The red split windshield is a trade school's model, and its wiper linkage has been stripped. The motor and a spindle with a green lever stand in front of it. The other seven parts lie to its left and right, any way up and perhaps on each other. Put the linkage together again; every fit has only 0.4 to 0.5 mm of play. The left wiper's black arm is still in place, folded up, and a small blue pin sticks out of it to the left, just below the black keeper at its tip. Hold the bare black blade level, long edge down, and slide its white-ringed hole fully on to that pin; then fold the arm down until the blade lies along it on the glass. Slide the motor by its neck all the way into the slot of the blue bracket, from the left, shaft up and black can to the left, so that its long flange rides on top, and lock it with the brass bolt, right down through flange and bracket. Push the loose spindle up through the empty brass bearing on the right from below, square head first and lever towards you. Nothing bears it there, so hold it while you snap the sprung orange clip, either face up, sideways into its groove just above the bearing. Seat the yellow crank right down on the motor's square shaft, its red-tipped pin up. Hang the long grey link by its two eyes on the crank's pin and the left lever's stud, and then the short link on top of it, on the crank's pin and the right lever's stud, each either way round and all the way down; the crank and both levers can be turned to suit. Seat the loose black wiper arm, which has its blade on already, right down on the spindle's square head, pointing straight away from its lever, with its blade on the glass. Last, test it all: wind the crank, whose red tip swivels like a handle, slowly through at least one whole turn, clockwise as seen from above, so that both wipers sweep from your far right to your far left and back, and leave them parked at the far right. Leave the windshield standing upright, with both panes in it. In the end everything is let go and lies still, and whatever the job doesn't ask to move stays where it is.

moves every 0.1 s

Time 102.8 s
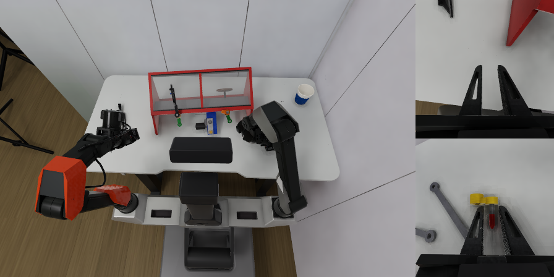C561 R580724370583554513495530405021 L418697366502579562597484518021

R502500500
hold
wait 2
R501500499500500501480
R501500500500500501480
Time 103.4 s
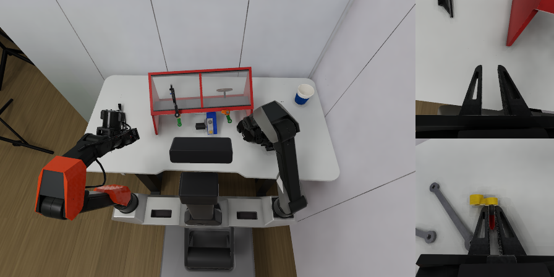C561 R580724370583554513495530405008 L418697366502579562597484518021

R501500499500500500492
R500500500500500500494
R500501499500500500494
R500501500500500500494
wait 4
R497489499500499503494
R494477499501499505494
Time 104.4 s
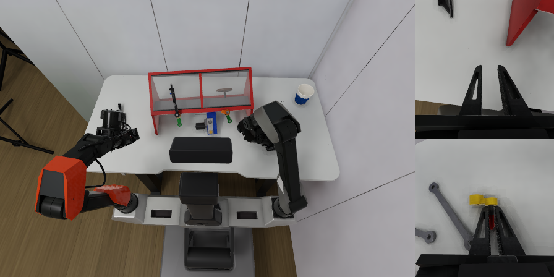C561 R580722369582556513495530405008 L418697366502579562597484518021

R488479497504499511494
R483488497505498517494
R480494496505496519494
R480495496506495518494
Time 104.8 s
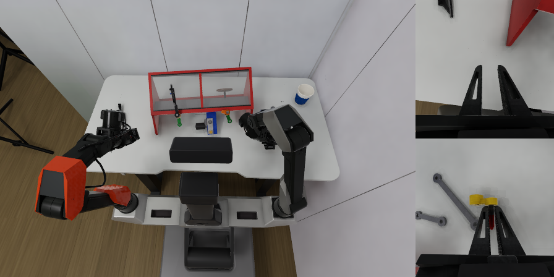C561 R574718368567572519490534406008 L418697366502579562597484518021

R478495497506494518494
R476494497505494518494
R474493499506493517494
R473493500507493517494
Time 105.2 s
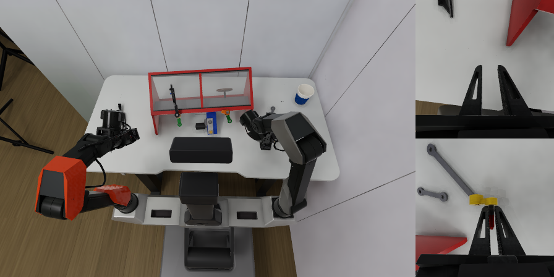C561 R564716368545584530488538408007 L418697366502579562597484518021

R470494500507493517494
R467494501506493517494
R463494502506493517494
R462493502506493517494
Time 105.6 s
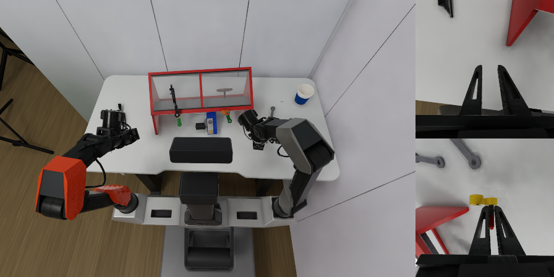C561 R550715369521589540487543411007 L418697366502579562597484518021

R476495501504496511494
R477494500503496510494
R469492499504494514494
R475493499503495511494
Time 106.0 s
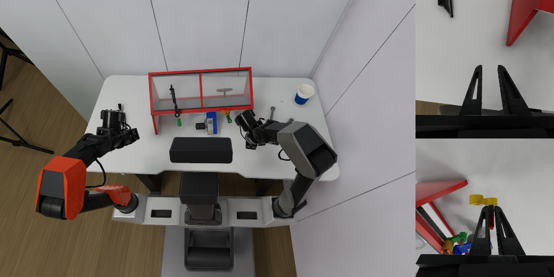C561 R540712370503589546485546412007 L418697366502579562597484518021

R476491497503495510494
R470489496503493514494
R476490497503494511494
R477490496503495510494
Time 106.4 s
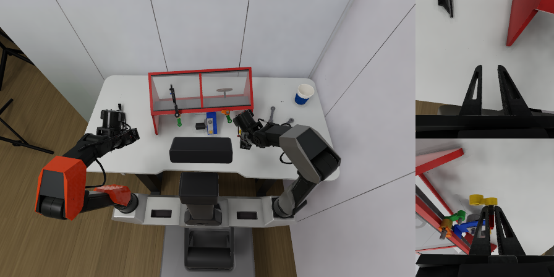C561 R530709369486586549484547413007 L418697366502579562597484518021

R470488494502493513494
R476490495502494511494
R476491499502495511494
R469492500502493515494
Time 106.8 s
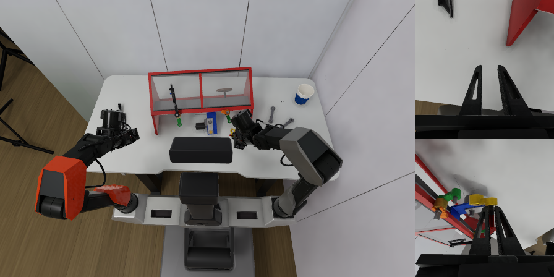C561 R519705369467580550483547413007 L418697366502579562597484518021

R465493505503492517494
R468497509503493517494
R471499512503494516494
R477500512502495514494
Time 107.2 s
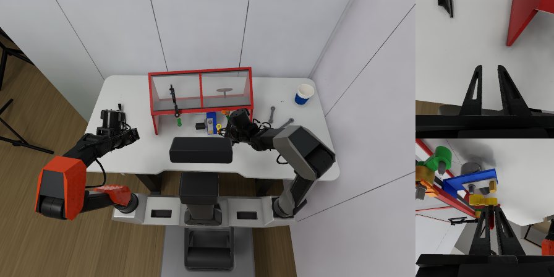C561 R506702372444567549481547414007 L418697366502579562597484518021

R485501510501496510494
R488501509502497509494
R489500508502496509494
R490500506502496508494
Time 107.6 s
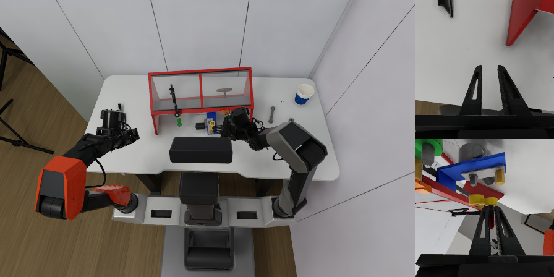C561 R501701375434558547480547414007 L418697366502579562597484518021

R493500506501498506494
R495500504501499504494
R498504504
R500506504
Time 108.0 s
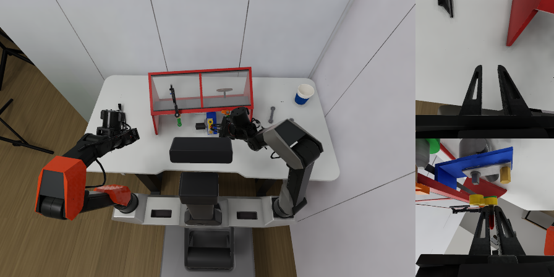C561 R498701377429553547479548415007 L418697366502579562597484518021

R500508504499499500494
R500508504
R500505503
R500502501
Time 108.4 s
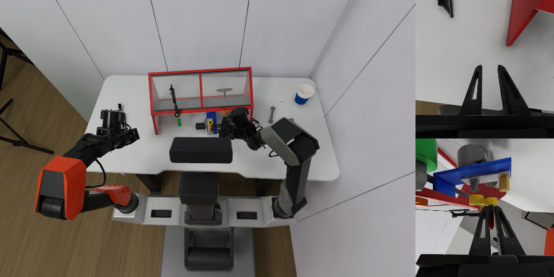C561 R498704379429553546479547414007 L418697366502579562597484518021

hold
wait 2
R501500501
R501501502501501501494
R501501502
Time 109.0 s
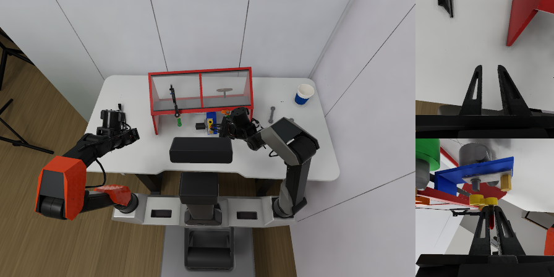C561 R498703379428552547479548415007 L418697366502579562597484518021

R501503501
R501503502
R501503503
R501504503
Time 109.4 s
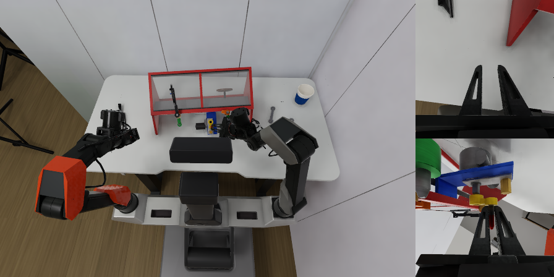C561 R499704379429552547478548415007 L418697366502579562597484518021

R500504503
R499504504
R498503504
R499503504
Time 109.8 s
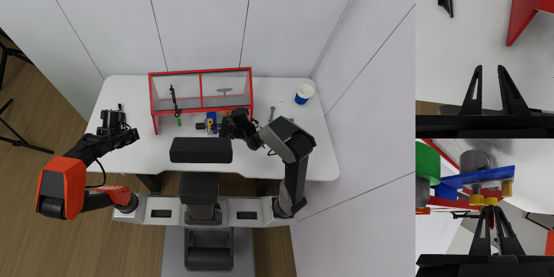C561 R498706380428552547478548415007 L418697366502579562597484518021

R500502502
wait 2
R500502503
R499504504
R499505504
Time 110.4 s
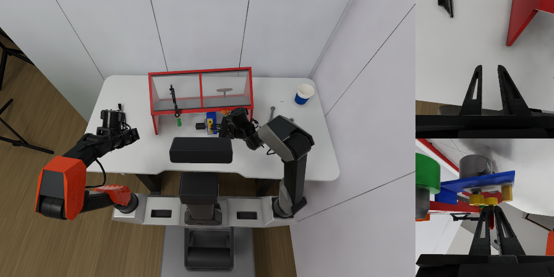C561 R498707381429552547478547415007 L418697366502579562597484518021

R499504504
R499502503
R499500502
hold
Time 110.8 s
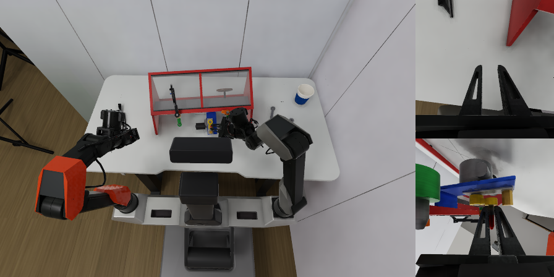C561 R498708382429552547478547415007 L418697366502579562597484518021

hold
R500499501501500500514
R500499501501500500508
R500499501501500500505
hold
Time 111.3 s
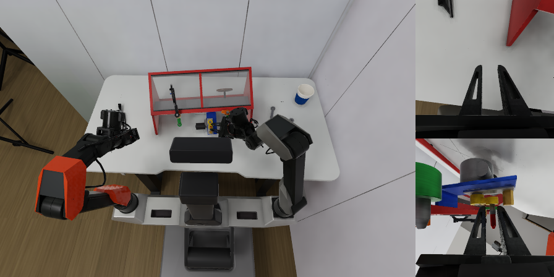C561 R498708382429552547479548415015 L418697366502579562597484518021

hold
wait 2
R512494493
R524488487500500498500
R523488487
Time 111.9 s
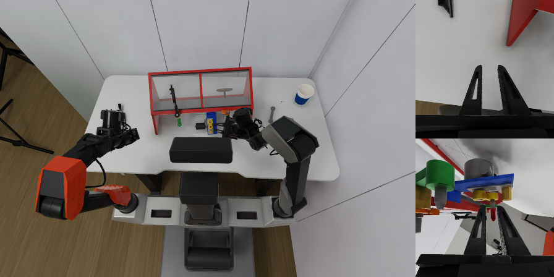C561 R503705380429552548479549416015 L418697366502579562597484518021

R526495491498499493500
R533505492496497486500
R527503497497498489500
R525497496498498491500
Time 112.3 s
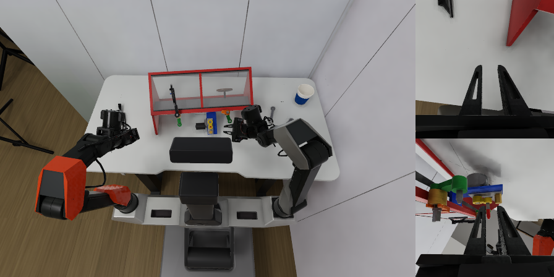C561 R514706377437564543490549413015 L418697366502579562597484518021

R531500490497496489500
R529500491496497490500
R530498495497497490500
R533499496497495487500
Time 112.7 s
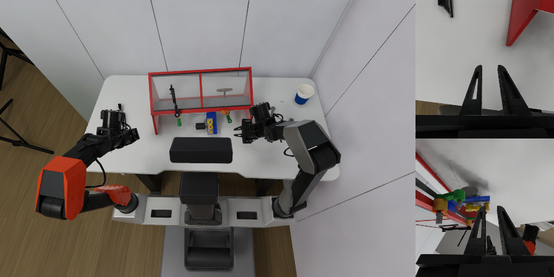C561 R525708373446576536504545411015 L418697366502579562597484518021

R527500498497498490500
R526500507498498490500
R531504511498496487500
R525504512498498490500
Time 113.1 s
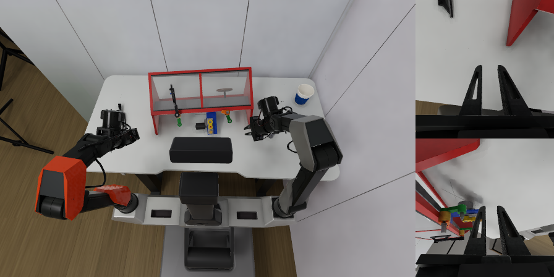C561 R537708376457585531516541410015 L418697366502579562597484518021

R523505514498498490500
R527507518498496488500
R526507520498497489500
R527508518497496489500
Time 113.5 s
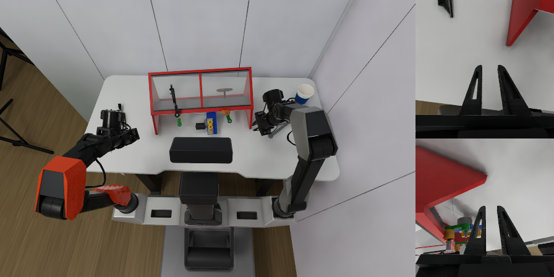C561 R547711382469591527528536411015 L418697366502579562597484518021

R530508516497495489500
R529507515497496490500
R530508513495496490500
R532508512494494490500
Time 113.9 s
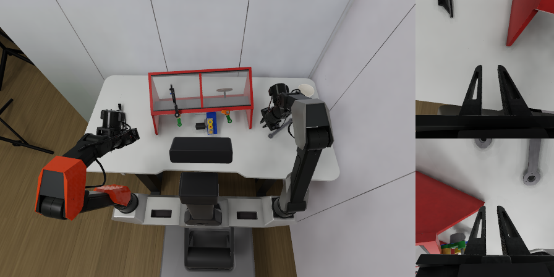C561 R557713386480596522539528412015 L418697366502579562597484518021

R530507510495495491500
R531507508494495492500
R530507505493493492500
R529507505494495493500
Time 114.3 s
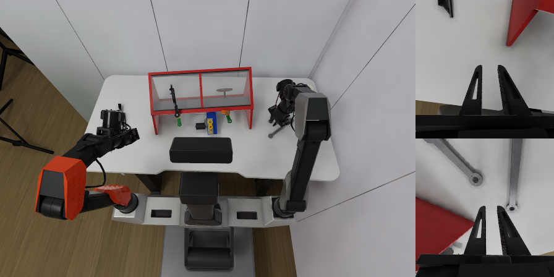C561 R571716390492599511551514415015 L418697366502579562597484518021

R517504503496497496500
R514503501497497498500
R514503499496496497500
R515503499496498497500
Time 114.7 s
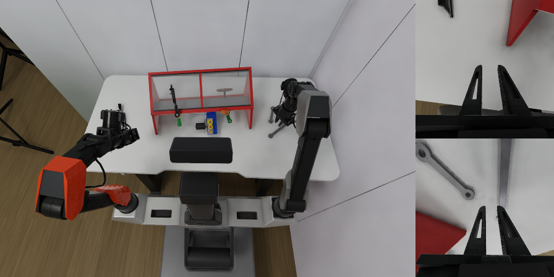C561 R577718390496600506556508418015 L418697366502579562597484518021

R511503500496498498500
R509502499497498498500
R508501499498498499500
R508501499498498499500
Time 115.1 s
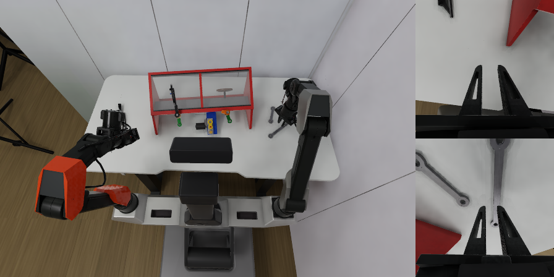C561 R580718390498600503559504419015 L418697366502579562597484518021

R508501499497499498500
R507502499497499498500
R504501499
R502500499
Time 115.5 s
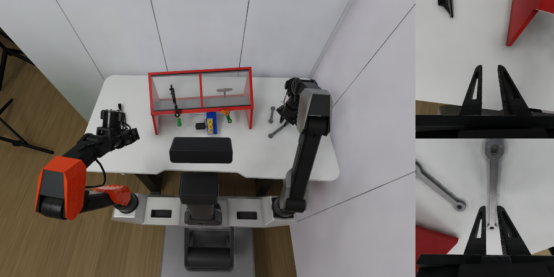C561 R583719390500600501560501420015 L418697366502579562597484518021

hold
hold
hold
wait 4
R501506499499500500508
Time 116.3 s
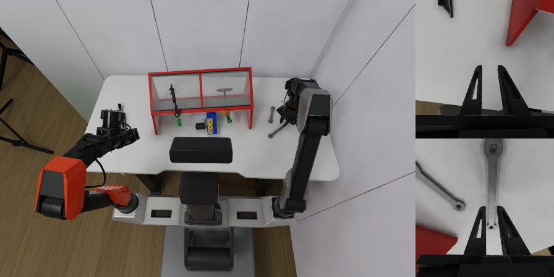C561 R583719390500600500560500420017 L418697366502579562597484518021

R501510499499500500508
R501513498498500500505
R500512498
R500509499
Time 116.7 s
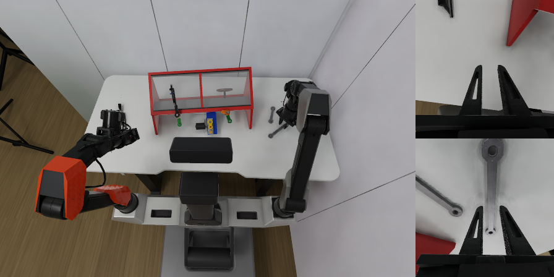C561 R583722390500600499560499420022 L418697366502579562597484518021

R500508499
R500508499
R500509498
R500507498
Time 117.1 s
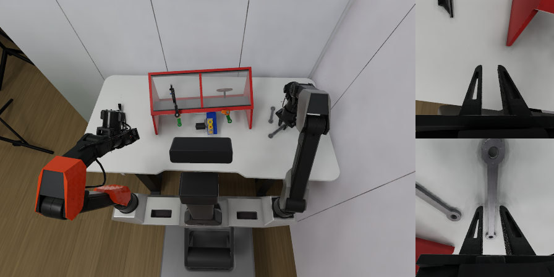C561 R583725390500600499560499420022 L418697366502579562597484518021

R500504499
R500502500
hold
hold
R500501500500500500478
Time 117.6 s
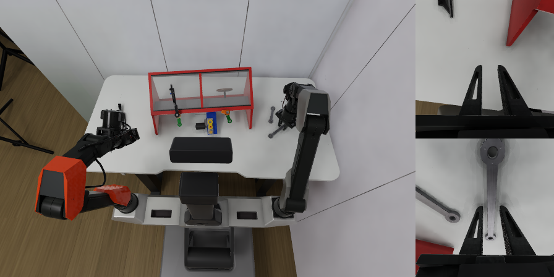C561 R583725390500600498560499420017 L418697366502579562597484518021

R500501500500500500478
R500501499499500500490
R500501499499500500491
R500501500500500500491
R500501500500500500491
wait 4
R498488500
R495475500501501499491
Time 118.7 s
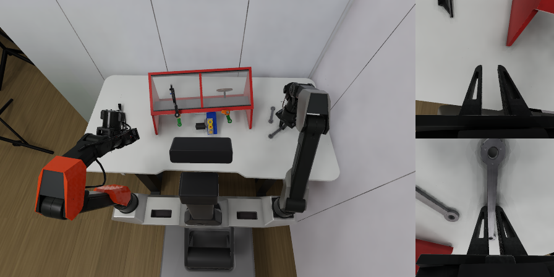C561 R583724389500600497560497420010 L418697366502579562597484518021

R482472502504503499491
R469475503507505499491
R463480501506504500491
R463483497505504500491
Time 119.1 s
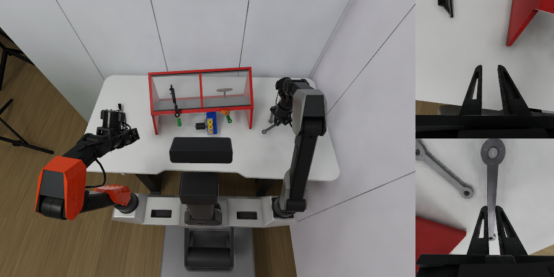C561 R573717390501600502553501415010 L418697366502579562597484518021

R463484495506505500491
R463484494506504501491
R463483493506504502491
R464484491506505502491
